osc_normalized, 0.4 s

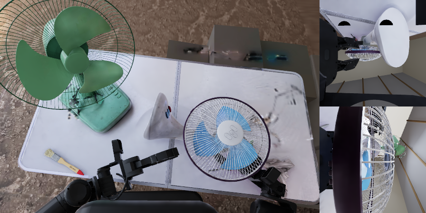R 334 -268 71, 68 73 -4, 73 -68 9, 85. L 265 -88 145, 32 -95 3, -4 2 100, 43. Camera 140 -13 864, 38 -3 -92, 0 -100 3

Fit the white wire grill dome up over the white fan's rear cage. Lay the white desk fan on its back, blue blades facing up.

[0.000, 0.000, 0.000, 0.000, 0.000, 0.000, 0.17, -0.057, 0.129, 0.342, -0.002, 0.006, 0.000, -1.00]
